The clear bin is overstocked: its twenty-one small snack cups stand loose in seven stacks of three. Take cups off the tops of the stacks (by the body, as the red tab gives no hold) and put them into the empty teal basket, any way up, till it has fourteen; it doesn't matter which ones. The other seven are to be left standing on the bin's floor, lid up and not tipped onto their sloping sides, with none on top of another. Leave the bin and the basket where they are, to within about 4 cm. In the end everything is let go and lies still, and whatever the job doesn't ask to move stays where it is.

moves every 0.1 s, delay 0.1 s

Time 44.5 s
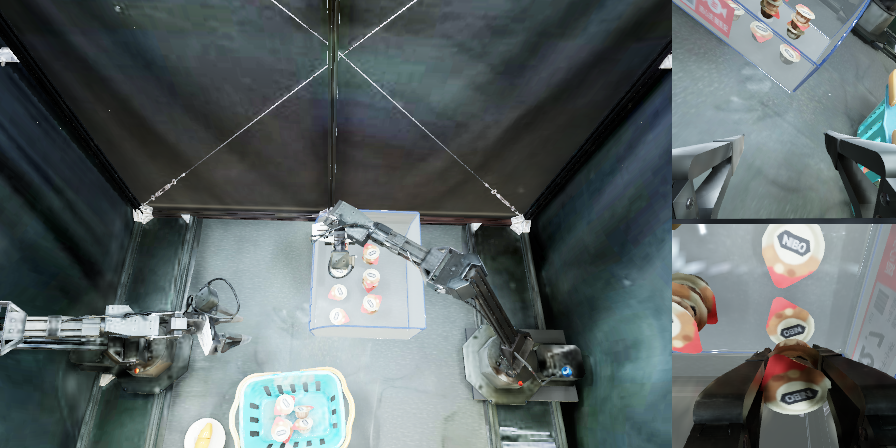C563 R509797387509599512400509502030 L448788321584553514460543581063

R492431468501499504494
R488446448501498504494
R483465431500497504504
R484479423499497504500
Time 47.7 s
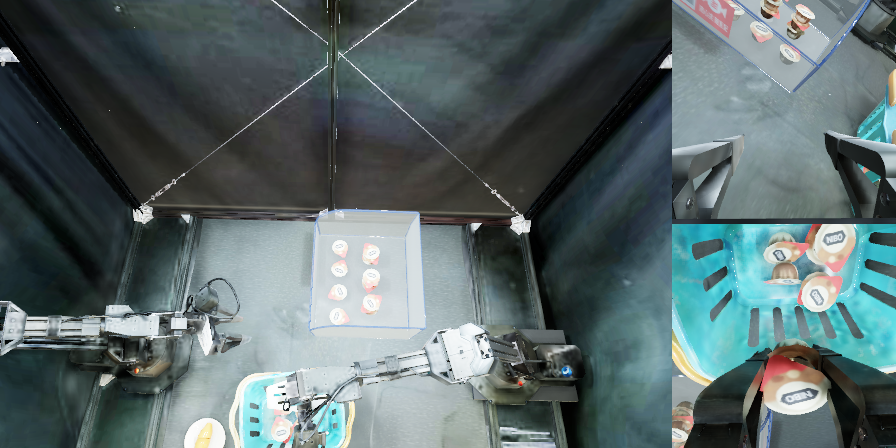C563 R486778281498600505400498492030 L448788321584553514460543581063

R502532498
R503545496500500500500
R501550495
R500551494
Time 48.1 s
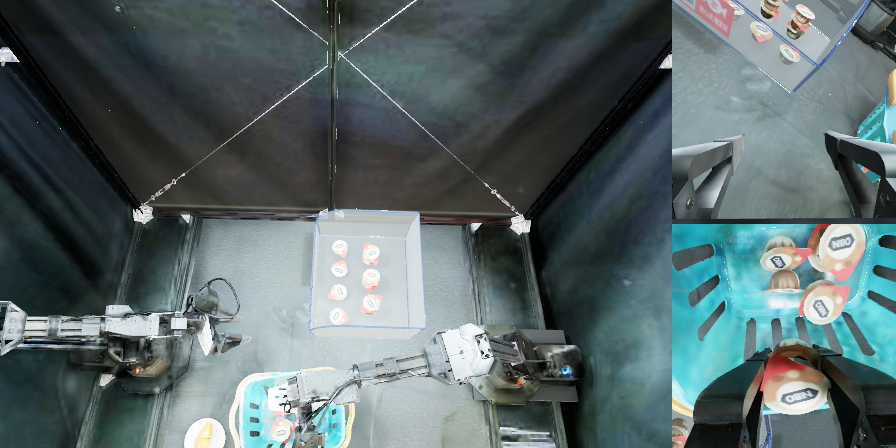C563 R485786280497600505400497492030 L448788321584553514460543581063

R499546495
R499540496
R500528497
R501521497
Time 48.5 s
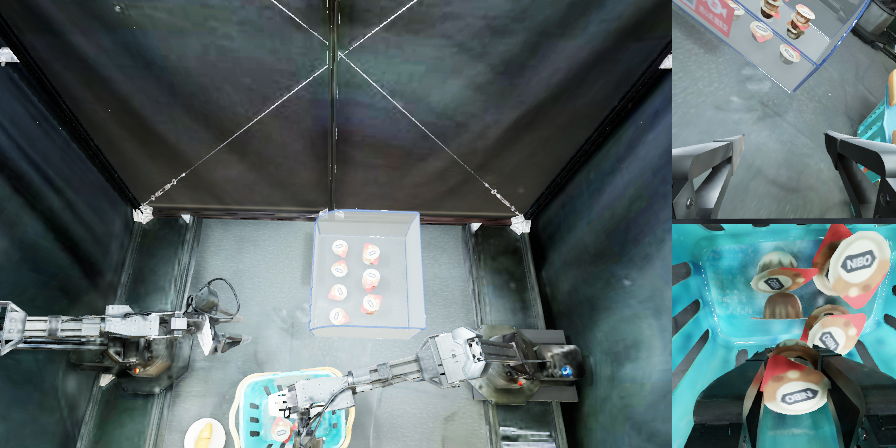C563 R483801278496600505400496492030 L448788321584553514460543581063

R503513498
R504509499
R504506500500499498519
R504506500500499498519
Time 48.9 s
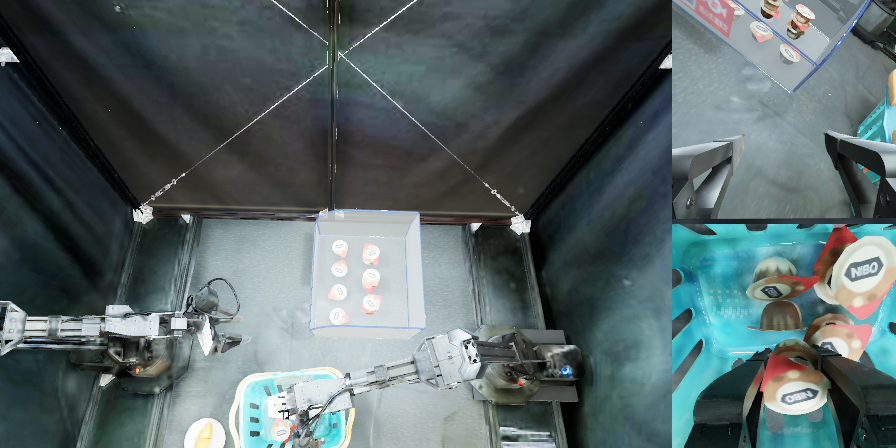C563 R483804278496600505400496492032 L448788321584553514460543581063

R504506500500499498513
R504505500
R503495500
R501486501
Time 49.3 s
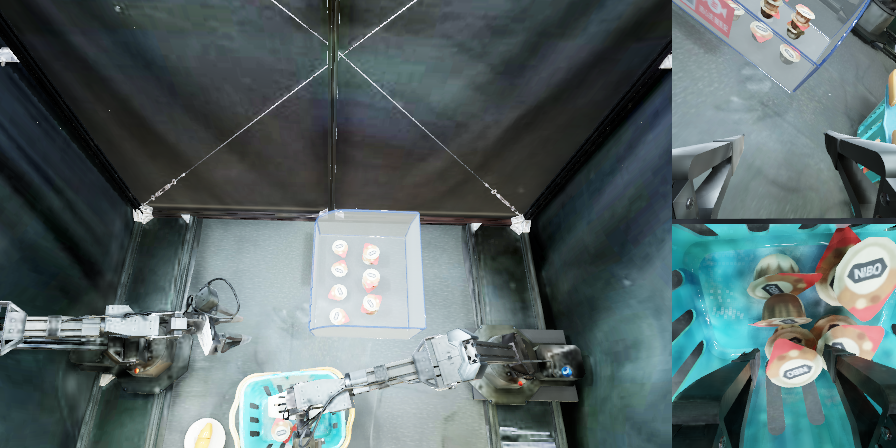C563 R483804278496600505400497492048 L448788321584553514460543581063

R501462503
R499440505
R501421508498503502514
R503412511496506503514
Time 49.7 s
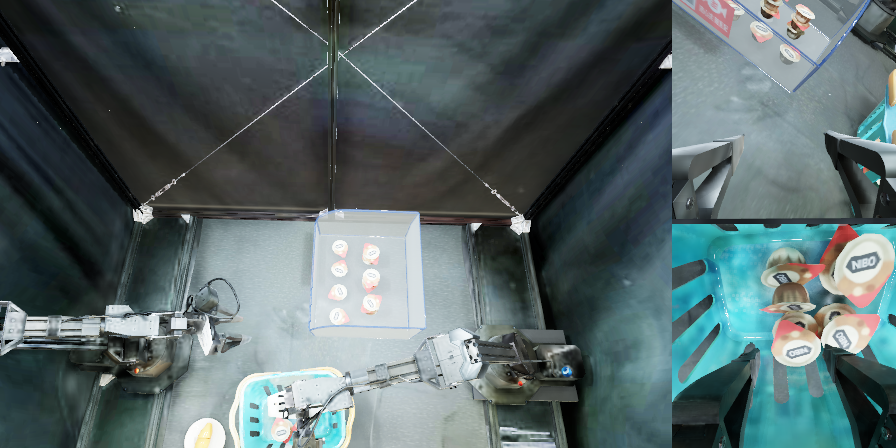C563 R485795278501600505400501492051 L448788321584553514460543581063

R515422527494510503508
R527435540493513502500
R536459555492516501500
R542480563492517499500
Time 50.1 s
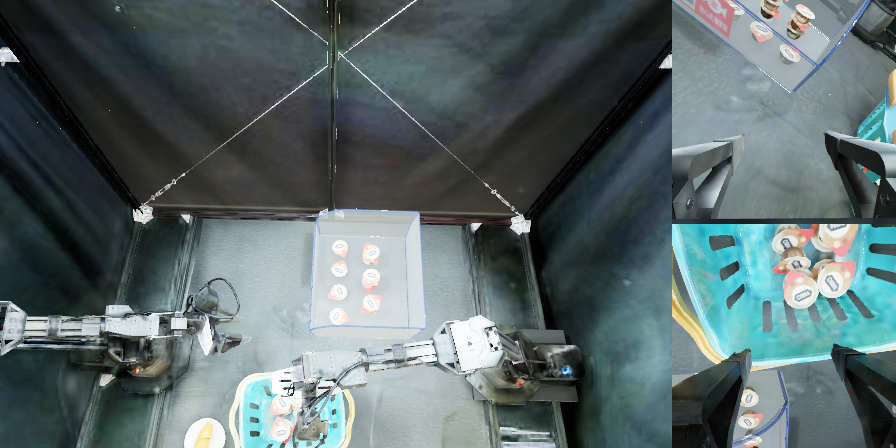C563 R491772287500600499400500502061 L448788321584553514460543581063

R544493566491518500500
R544496566490519501500
R544498564490519501500
R545500564490519501500
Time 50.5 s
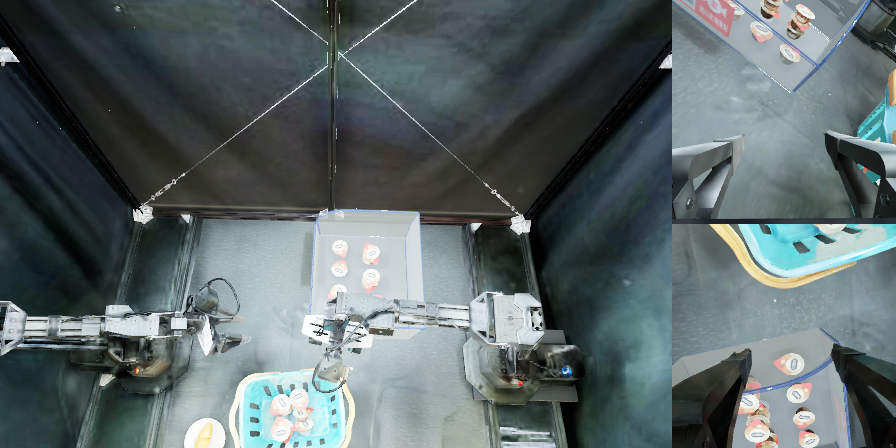C563 R507769309500599488403503524061 L448788321584553514460543581063

R544502563490518502500
R545506562490518502500
R540521554492516502500
R536536544493514502500
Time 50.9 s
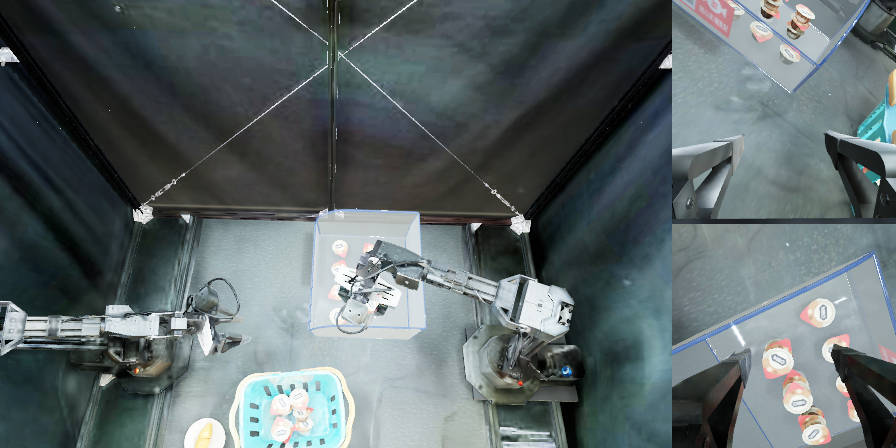C563 R522771332494597477410505544061 L448788321584553514460543581063

R522548527494510502500
R510553514495507501500
R502544506497504500500
R499534502
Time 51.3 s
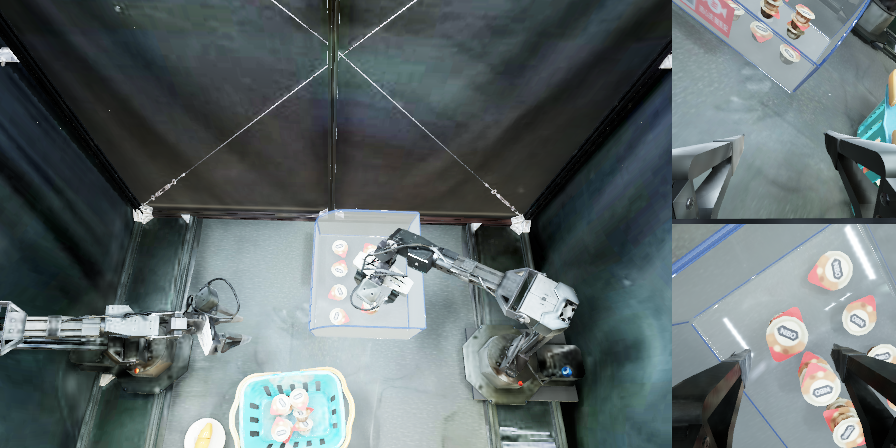C563 R529786341489596473416506554061 L448788321584553514460543581063

R500519502
R501510501
R502506500
R502505500
